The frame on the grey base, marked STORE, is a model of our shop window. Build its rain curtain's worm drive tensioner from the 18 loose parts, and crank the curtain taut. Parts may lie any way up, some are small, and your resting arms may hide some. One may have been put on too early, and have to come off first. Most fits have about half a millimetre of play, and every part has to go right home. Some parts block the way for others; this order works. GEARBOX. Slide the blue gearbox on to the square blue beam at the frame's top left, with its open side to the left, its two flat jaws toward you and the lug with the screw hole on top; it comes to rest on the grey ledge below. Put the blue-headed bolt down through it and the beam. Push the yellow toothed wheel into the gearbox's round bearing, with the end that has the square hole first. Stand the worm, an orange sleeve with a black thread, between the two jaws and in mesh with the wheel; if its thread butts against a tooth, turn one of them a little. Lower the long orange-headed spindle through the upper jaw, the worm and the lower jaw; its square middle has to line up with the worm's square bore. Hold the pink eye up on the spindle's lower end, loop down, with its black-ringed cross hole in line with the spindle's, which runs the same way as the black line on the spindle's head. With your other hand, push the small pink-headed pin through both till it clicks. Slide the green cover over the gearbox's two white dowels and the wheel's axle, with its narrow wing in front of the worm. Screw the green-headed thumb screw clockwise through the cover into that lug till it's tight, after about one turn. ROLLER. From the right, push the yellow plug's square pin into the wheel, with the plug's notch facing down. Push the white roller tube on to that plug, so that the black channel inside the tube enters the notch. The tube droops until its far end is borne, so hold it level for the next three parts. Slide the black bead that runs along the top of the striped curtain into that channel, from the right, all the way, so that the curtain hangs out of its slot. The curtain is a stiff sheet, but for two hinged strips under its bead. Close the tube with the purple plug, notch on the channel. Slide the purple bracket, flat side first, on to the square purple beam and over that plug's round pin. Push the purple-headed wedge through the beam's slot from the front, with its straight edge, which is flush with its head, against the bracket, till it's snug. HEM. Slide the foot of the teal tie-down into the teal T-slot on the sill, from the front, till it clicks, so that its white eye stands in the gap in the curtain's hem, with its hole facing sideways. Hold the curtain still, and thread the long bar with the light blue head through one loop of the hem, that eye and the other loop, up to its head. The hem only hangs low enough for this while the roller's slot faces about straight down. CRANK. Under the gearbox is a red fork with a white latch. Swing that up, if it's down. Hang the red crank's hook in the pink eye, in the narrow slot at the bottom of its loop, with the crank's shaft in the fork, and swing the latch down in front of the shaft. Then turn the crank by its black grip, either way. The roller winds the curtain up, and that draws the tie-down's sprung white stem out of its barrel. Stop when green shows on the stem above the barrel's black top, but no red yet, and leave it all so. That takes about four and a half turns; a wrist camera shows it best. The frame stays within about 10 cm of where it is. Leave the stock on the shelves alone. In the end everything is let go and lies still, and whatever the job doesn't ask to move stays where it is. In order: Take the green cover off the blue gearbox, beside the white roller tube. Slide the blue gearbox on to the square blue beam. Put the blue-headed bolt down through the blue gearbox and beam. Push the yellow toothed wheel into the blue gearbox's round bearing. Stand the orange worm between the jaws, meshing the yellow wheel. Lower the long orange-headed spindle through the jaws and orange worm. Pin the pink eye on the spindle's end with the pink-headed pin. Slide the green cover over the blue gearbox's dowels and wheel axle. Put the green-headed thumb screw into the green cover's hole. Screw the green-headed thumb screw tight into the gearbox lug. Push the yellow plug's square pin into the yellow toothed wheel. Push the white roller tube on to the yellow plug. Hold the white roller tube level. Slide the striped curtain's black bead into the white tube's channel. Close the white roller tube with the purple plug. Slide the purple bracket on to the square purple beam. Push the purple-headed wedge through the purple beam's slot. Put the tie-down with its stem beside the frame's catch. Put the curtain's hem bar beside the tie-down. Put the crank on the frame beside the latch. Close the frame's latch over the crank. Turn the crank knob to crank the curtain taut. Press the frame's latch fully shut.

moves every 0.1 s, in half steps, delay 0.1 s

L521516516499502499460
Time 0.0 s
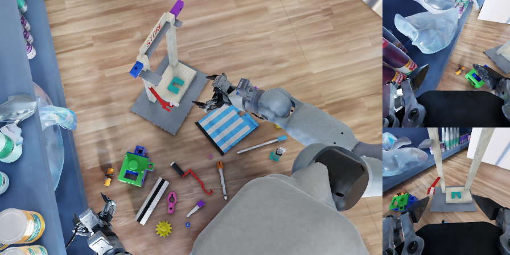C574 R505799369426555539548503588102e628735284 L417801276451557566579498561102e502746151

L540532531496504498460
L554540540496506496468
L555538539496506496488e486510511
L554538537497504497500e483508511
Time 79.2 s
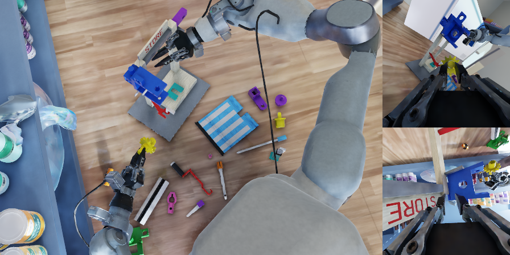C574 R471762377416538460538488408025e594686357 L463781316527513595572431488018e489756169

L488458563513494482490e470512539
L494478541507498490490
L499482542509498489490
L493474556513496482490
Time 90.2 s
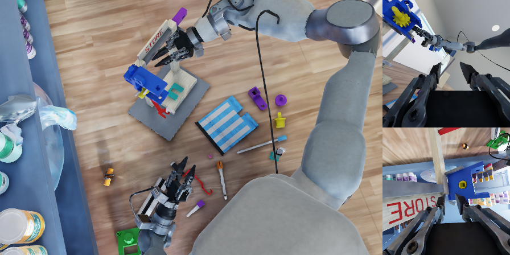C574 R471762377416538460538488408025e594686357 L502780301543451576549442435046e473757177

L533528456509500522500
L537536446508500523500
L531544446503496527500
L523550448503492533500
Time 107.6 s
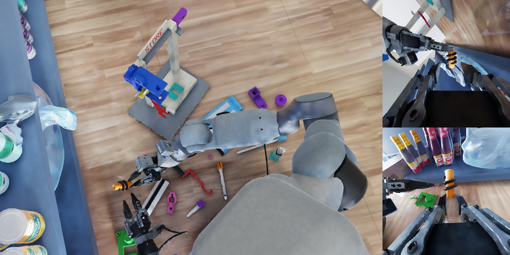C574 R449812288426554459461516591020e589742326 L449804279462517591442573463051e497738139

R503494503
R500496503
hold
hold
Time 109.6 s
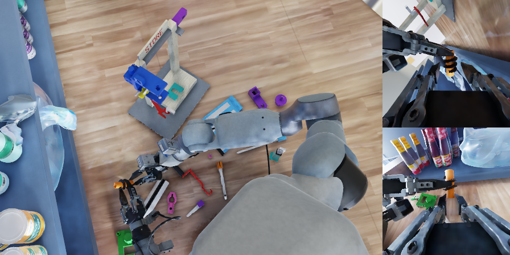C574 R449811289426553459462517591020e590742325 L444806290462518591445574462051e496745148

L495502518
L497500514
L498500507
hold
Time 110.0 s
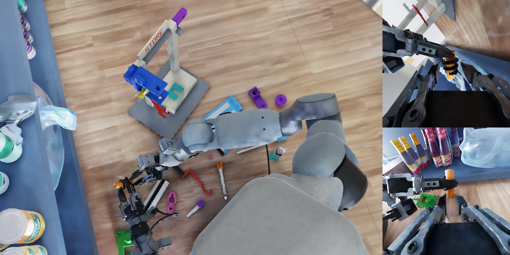C574 R449811289426553459462517591020e590742325 L443807292462518591445574462051e496746150

hold
L501498504
L501498504
hold
hold
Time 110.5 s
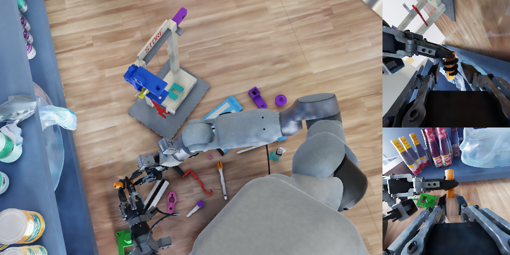C574 R449811289426553459462517591020e590742325 L444807292462518591445574463051e496746150

L500498500500500500460
L500498500500500500460
L500498500501500499460
L500500500500500500467
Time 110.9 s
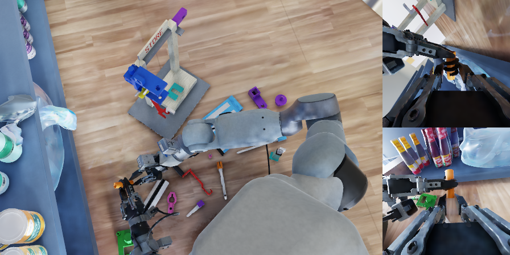C574 R449811289426553459462517591020e590742325 L444807292462518591445575463034e496746150

L500500500501500501467
L500500500501500501467
hold
hold
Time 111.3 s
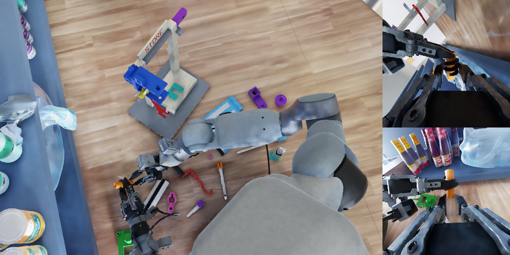C574 R449811289426553459462517591020e590742325 L444807292462517591444574463034e496746150

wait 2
R499500499500500500514
R499500499500500500512
R500500500500500500510
hold
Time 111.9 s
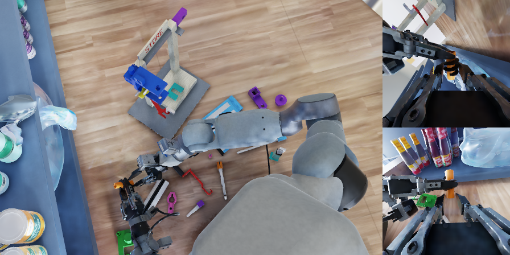C574 R449811289426553459462517591030e591742325 L444807292462517591444574463034e496746150

hold
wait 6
R521484511
R540470522
R551462529
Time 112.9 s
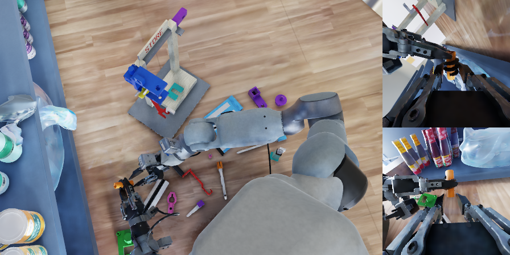C574 R453809291426553460463517591030e594739326 L444807292462517591444574463034e496746150

R550460524
R531474512
R510490505
R499496496
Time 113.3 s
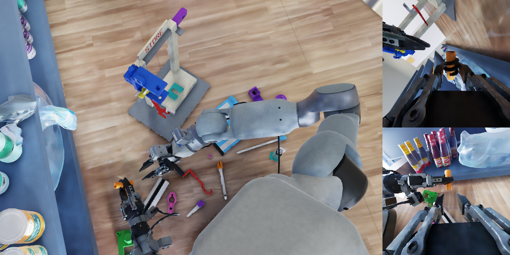C574 R459804295426554460463517591030e600734329 L444807292462517591444574463034e496746150

hold
hold
R512490524 L515484519498504507490
R525482550497500503500 L530470535495508515490
R529480574 L538460546495510518490
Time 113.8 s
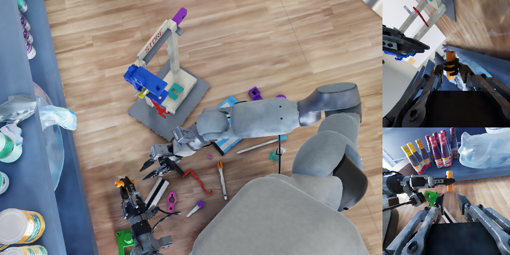C574 R462802298425552458462518591030e602732330 L447805295464517592439570463034e496747150

R518490552501504501500 L523472530498506510490
R517486547 L524472532498506510490
R525482553499502501500 L530472538495508515490
R529478572499504501500 L540460548497510517490
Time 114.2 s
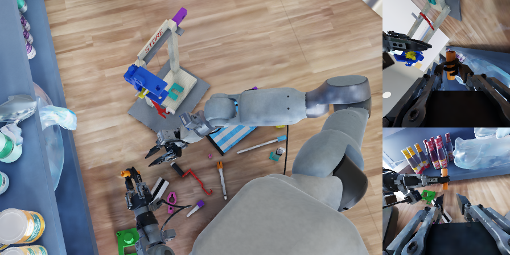C574 R466798308424551459463518591030e606727332 L452799303467516593431563465034e495748152

R518488552 L525474529498506510490
R520488547499502501500 L525474529500508511490
R525482553 L530472538497510517490
R532482577501504501500 L535460546498510518490
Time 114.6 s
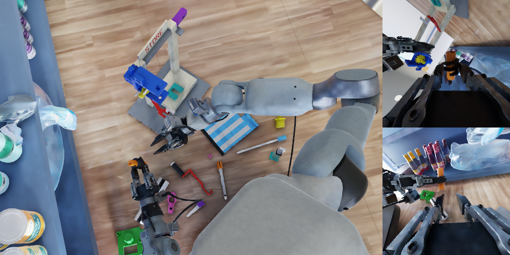C574 R471795318423549459464520591030e609722334 L458793310471515595423555468034e494749155

R517486553e513488499 L523472530500506511490
R518488549499502501500e510492499 L523476530498506510490e476508512
R525486553 L530474538497508514490e467510517
R532484575500504500500 L540460548499512520490
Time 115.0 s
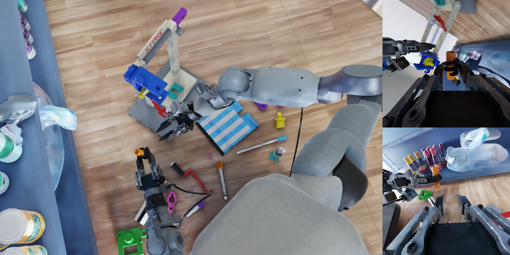C574 R475792328422548459464521591030e612719335 L464787317475513596416547472034e491751158

R518486552 L525474529498508513490
R518486549500504503500 L522476529500506511490
R524482555 L528470539498506516490e460510527
R533482576500504500500 L537462548499508517490e446512537
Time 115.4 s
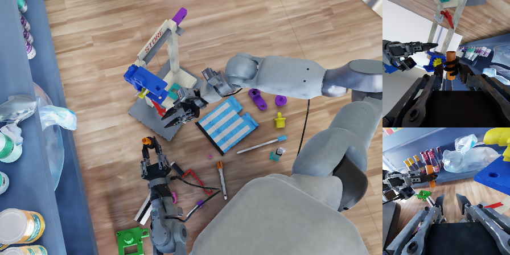C574 R480789338421546460466521592030e613715336 L469782324478512597411538475034e487753162

R520486553 L527472532501508513490
R518486552499502501500 L523476530501506513490
R524482555497502503500 L527476538498506516490e458508537
R529480577 L534464548499506517490e445510549
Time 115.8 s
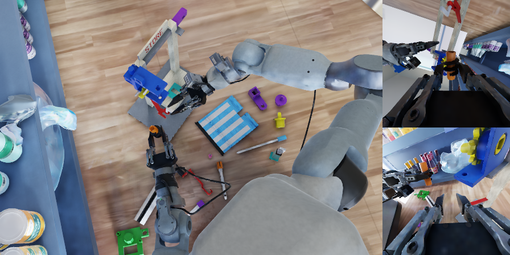C574 R484785348420545460466522592030e614712338 L475776332482510598406529480034e480755168

R520486553 L524474532501506513490
R518486552501504501500 L524476532501504513490
R525482556497504503500 L528474539499502517490e462506550
R532478575 L535466549501504518490e451506565
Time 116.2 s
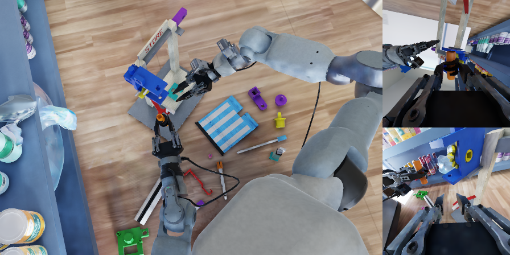C574 R489782358419544460468523592030e614711338 L480770339483508598404519482034e474757176

R520486553 L524478532501504513490
R518484552501504501500e494508500 L520482533501500513490
R524482557497502503500e490510501 L524480543501496516490e477504566
R530480576 L531470553502494517490e469502584
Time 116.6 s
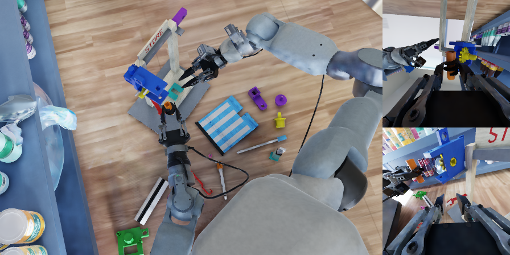C574 R494779368418542461468524592030e612711339 L485764347482505598402510482034e469758187

R518486554 L523482533501498513490
R506494524 L516490532500488511490
L504496537501474516490e519506581
L503504527503468509490e514502588
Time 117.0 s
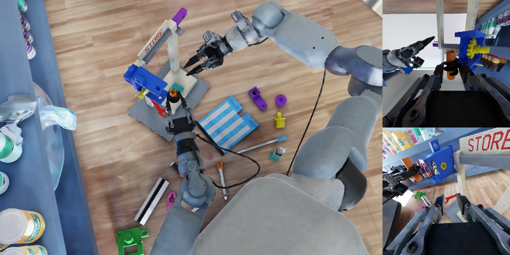C574 R496777375418542462469524592030e611711340 L488760355472502596404501472034e469759200

L487524507501468507490
L483534494500476503490
L485530490500484500490e493494528
L483526488499488499490e478492526
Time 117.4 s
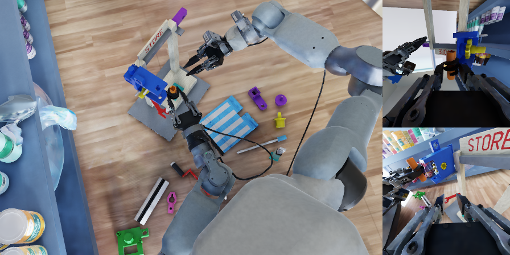C574 R496777375418542462469524592030e611711340 L485764354455500589411500455034e472759211

L489512494499492501490
L490510493500492500490
L490512493500492500490e479490525
L489516491500492500490e471486530
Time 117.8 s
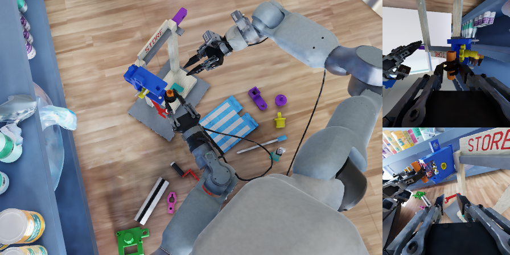C574 R496777375418542462469524592030e611711340 L483767353449501586414501449034e469758214

L490508495500494503490
L493508496
L497506497e484492515
Re503490503 L497506497e484492515
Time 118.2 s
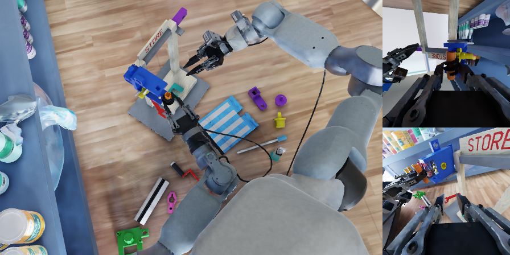C574 R496777375418542462469524592030e611711340 L482768352447501585415501447034e467756218

Re503490503
L496502498
L496504498
L496504498
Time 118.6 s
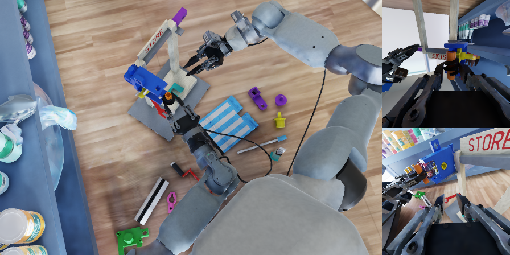C574 R496777375418542462469523592030e611711341 L482768352447500585415500447034e465756219

L496502498
hold
hold
hold
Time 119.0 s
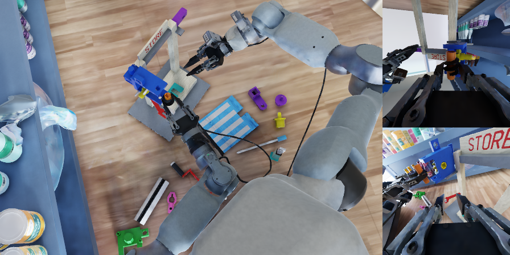C574 R496777375418542462469524592030e611710341 L481768352447500585415500447034e465756219

hold
L496496504508498509490
L490494507515498519490
L490504510509500516490e483486532
L490508510503500506490e475482532
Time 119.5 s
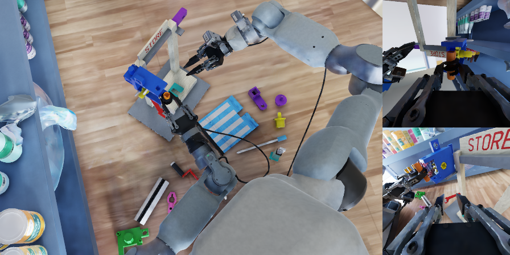C574 R496777375418542462469524592030e611710341 L479768352446491584416497445034e465755221

L497498511
L501500507499502499490
L498504504493500493490
L497498506492500488490
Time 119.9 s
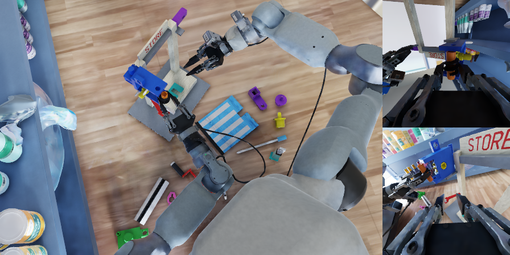C574 R496777375418542462469524592030e611710341 L478769354446493584416498446034e462753224

L496498507493500490490e487494504
L494498505495502491490e486494505
L497498503
hold
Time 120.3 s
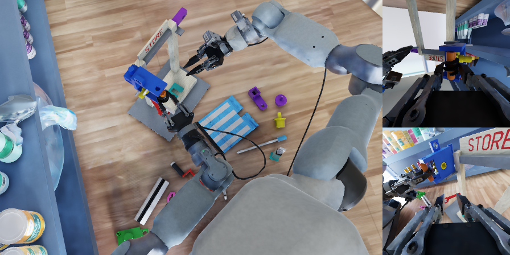C574 R496777375418542462469524592030e611710341 L477769355446500584416501446034e460752225

hold
hold
L496498504
L490498507503500500490
L487498507
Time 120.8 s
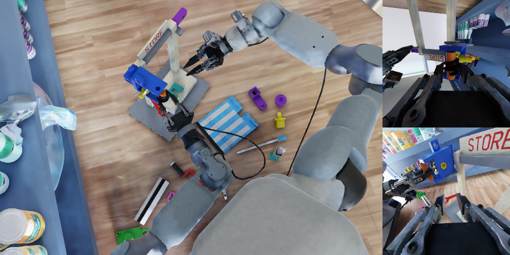C574 R496777375418542462469524592030e611710341 L477768355446499584416501446034e460752225

L487498507
L487498509
L487498507
L490498504
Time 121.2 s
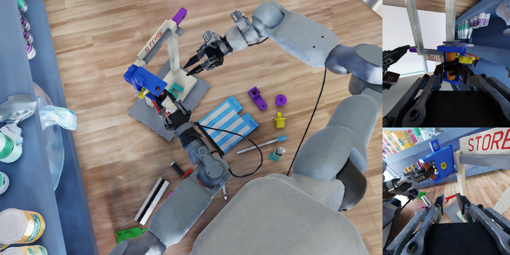C574 R496777375418542462469524592030e611710341 L475768356446499584416501446034e459752225

L496500501
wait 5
L500498500501500501514
L500498500501500501508
L501500501500500500507
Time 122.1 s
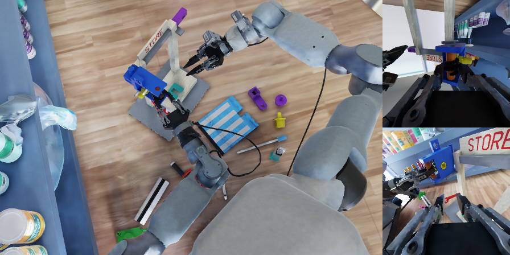C574 R496777375418542462469524592030e611710341 L474768357446498584416501446041e459752225

hold
hold
hold
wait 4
R511522479509490497517 L513502479
